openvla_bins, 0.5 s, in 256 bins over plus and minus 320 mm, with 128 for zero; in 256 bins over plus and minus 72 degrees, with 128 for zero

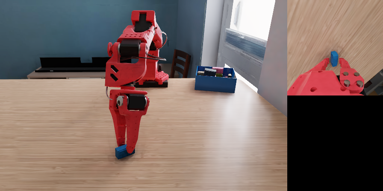R -28 78 379, -6 100 -1, 55 2 -83, 22. Camera 238, 0 -92 -38

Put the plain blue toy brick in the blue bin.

128 126 126 126 128 128 5
